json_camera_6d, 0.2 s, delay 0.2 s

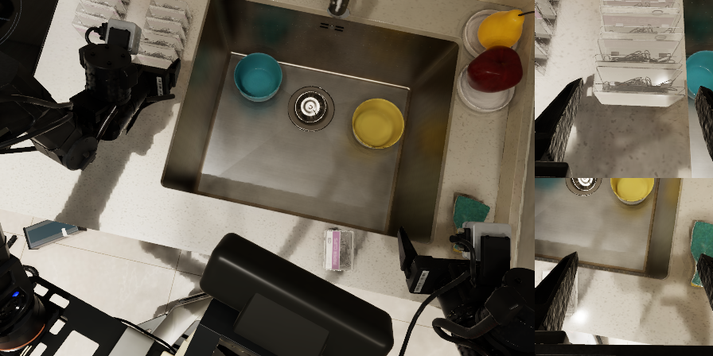R 236 84 543, 3 -58 81, 100 7 1, 89. L -203 -210 682, 16 -70 70, 98 20 -3, 83. Camera 903, 0 -16 -99
{"right": {"position": [0.236, 0.084, 0.543], "rotation": [0.060, -0.812, -0.581, 0.998, 0.065, 0.012], "gripper": 0.089}, "left": {"position": [-0.203, -0.210, 0.682], "rotation": [0.117, -0.691, -0.713, 0.980, 0.198, -0.031], "gripper": 0.083}}

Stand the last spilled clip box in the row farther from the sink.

{"right": {"position": [0.237, 0.086, 0.543], "rotation": [0.050, -0.808, -0.587, 0.998, 0.063, -0.001], "gripper": 0.089}, "left": {"position": [-0.208, -0.183, 0.648], "rotation": [0.110, -0.685, -0.720, 0.980, 0.197, -0.038], "gripper": 0.084}}
